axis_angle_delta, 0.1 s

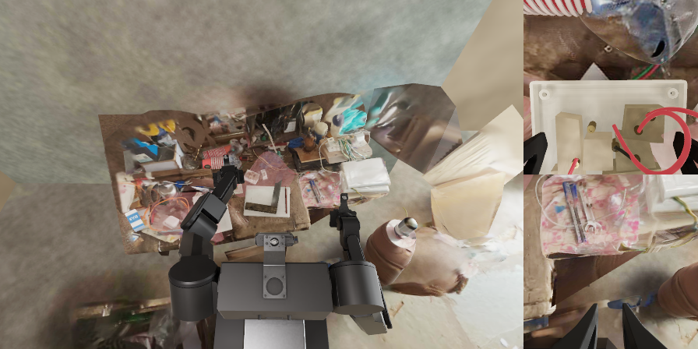R 398 -279 130, 66 1 -75, 0 -100 -1, 19. L 617 212 42, 33 13 -94, 20 -98 -7, 98. Camera -184 15 1275, 56 2 -83, 1 -100 -2

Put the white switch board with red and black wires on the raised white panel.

right position: 0.0 0.0 0.0; gripper: 2.0
left position: 0.0 0.1 -0.5; rotation: 0.27 0.78 0.56 0.3; gripper: 9.9
